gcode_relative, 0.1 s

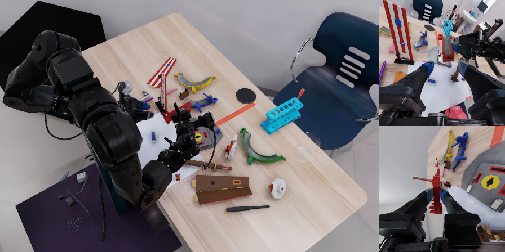R 295 29 142, 44 80 -40, 10 -49 -87, 14. L 204 87 158, 88 -36 -31, -22 -89 41, 53. Camera -98 -572 1094, 33 47 -82, 83 -56 1

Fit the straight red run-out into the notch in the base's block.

T1 G91 G1 X0.0 Y0.0 Z0.0 A0.3 B0.2 C-0.6 S0.0
T2 G91 G1 X2.3 Y-2.9 Z-1.9 A0.0 B0.0 C0.0 S51.5
